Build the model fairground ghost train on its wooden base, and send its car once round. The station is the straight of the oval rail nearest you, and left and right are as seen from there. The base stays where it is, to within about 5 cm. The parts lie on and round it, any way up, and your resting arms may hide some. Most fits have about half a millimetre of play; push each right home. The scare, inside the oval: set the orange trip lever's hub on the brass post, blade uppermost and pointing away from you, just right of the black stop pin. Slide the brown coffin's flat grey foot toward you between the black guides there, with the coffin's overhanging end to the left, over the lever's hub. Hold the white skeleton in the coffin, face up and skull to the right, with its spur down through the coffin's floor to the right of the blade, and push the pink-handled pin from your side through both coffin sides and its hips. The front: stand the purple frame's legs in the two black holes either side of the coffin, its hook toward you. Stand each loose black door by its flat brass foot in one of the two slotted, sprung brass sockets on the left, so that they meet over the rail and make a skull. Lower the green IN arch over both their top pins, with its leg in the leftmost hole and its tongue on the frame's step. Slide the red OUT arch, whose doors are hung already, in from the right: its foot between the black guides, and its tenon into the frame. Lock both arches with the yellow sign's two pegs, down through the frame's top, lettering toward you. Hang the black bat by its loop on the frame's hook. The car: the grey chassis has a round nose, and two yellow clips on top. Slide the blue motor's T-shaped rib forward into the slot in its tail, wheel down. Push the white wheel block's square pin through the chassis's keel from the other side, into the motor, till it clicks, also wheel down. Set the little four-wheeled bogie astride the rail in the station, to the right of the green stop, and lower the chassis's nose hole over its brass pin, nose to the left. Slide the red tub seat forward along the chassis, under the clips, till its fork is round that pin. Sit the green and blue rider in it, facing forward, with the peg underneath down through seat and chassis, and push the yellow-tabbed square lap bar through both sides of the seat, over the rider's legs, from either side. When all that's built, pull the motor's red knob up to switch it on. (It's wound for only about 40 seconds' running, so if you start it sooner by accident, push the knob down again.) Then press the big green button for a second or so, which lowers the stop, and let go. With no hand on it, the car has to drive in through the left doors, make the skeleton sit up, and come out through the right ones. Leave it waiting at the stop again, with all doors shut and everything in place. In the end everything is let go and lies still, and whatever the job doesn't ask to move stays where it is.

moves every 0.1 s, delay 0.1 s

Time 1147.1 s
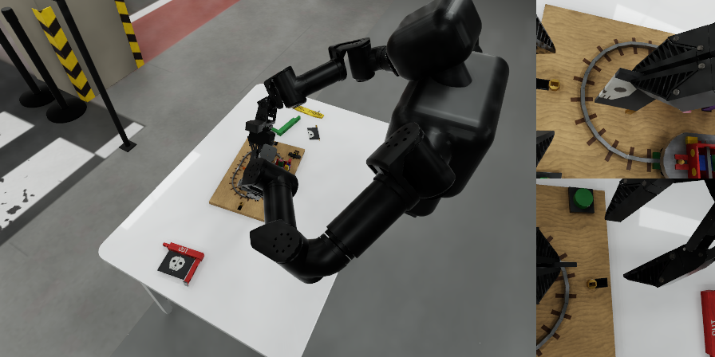C550 R489733453482584448408503538004e579648504 L487737435482587546593530480061e521656331

R486507505504497500497
R490505504503498500497
R494506503
R496507502
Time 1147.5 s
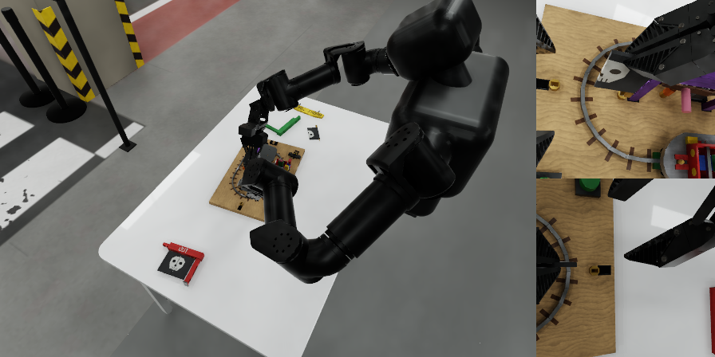C550 R485735455483586451407502536004e575648498 L487737435482587546593530480061e521656331

R497508501501499500497
R498508500
R498508500
R499508500
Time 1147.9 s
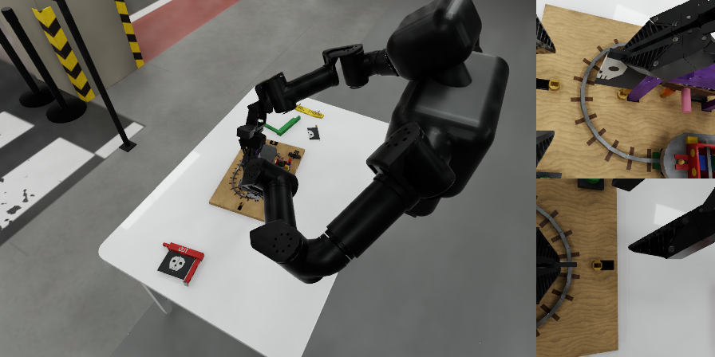C550 R483737455483586452407502536004e573648495 L487737435482587546593530480061e521656331

R500505500
hold
hold
hold
